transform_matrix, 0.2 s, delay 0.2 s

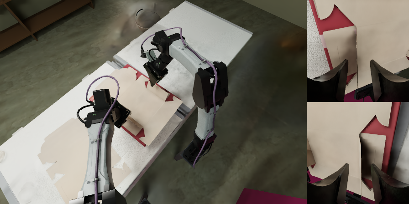R 376 -288 128, 29 40 -87, 7 -91 -40, 39. L 346 -62 113, 27 -38 -89, 8 -91 41, 39. Camera 90 18 777, 29 -31 -91, -72 -69 0
right matrix: 0.955 0.066 0.289 0.376 -0.059 -0.913 0.404 -0.288 0.291 -0.403 -0.868 0.128; gripper: 0.039
left matrix: 0.960 0.079 0.269 0.346 0.180 -0.909 -0.376 -0.062 0.214 0.410 -0.887 0.113; gripper: 0.039

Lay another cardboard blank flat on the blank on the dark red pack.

right matrix: 0.957 0.072 0.280 0.359 0.024 -0.985 0.171 -0.299 0.288 -0.157 -0.945 0.149; gripper: 0.056
left matrix: 0.963 0.091 0.254 0.337 0.125 -0.985 -0.121 -0.044 0.239 0.148 -0.960 0.150; gripper: 0.056
